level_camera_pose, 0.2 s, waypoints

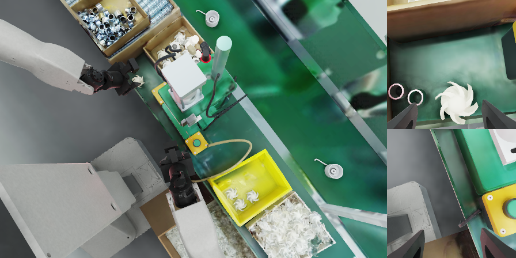R -69 983 10, -17 85 50, 96 4 27, 54. L -237 1058 316, 48 82 31, 50 4 -87, 62. Camera 1117, -1 99 11, 100 1 0
R483746253483585550596504527054 L441764329548582531550504413062

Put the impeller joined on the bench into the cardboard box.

R507745236475588540591508540053 L443773328548581533550506413063
